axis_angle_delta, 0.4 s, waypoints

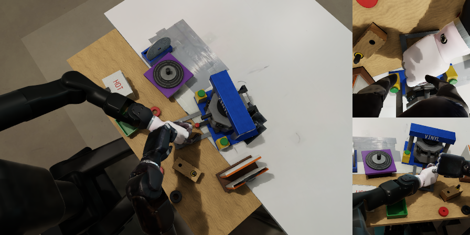R 443 -50 161, 37 0 -93, 24 96 10, 37, tips -19 79 182, -20 133 191, -27 87 128, -44 92 126, -64 97 121. L 548 -42 41, 87 0 -50, 0 -100 1, 39, tips -2 97 164, -4 159 169, 13 111 115, 30 104 112, 46 110 111. Camera 399 -187 917, 13 24 -96, 85 -52 -1

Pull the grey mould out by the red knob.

right position: -0.2 1.2 0.1; rotation: -0.78 -0.29 0.56 8.1; gripper: 3.5; thumb: 0.0 0.0 0.0; index: 0.0 0.0 0.0
left position: -0.1 0.1 -0.1; rotation: 0.13 0.22 0.97 0.6; gripper: 3.6; thumb: 0.0 -0.1 0.0
